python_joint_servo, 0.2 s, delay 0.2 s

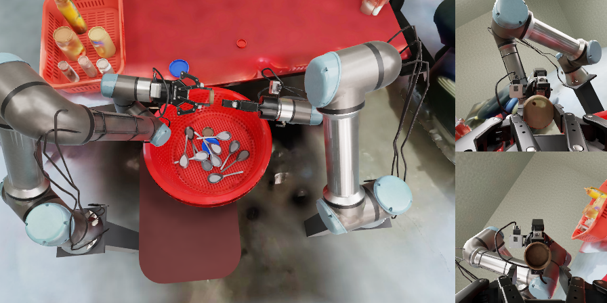R joints 103 -48 124 -282 -22 -96, 332 -34 236, 13 98 16, 52 8 -85, 60. L joints 43 -59 120 -230 -142 -141, 352 19 250, -15 -98 -12, -84 19 -50, 44. Camera -151 -7 1116, 34 -2 -94, -9 -100 -1
right.servo_j([1.793, -0.839, 2.161, -4.924, -0.389, -1.667])
right.gripper.move(0.060)
left.servo_j([0.756, -1.025, 2.095, -4.017, -2.472, -2.458])
left.gripper.move(0.044)

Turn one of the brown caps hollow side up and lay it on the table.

right.servo_j([1.794, -0.888, 2.187, -4.738, -0.350, -1.818])
right.gripper.move(0.061)
left.servo_j([0.753, -1.025, 2.097, -4.020, -2.471, -2.460])
left.gripper.move(0.004)
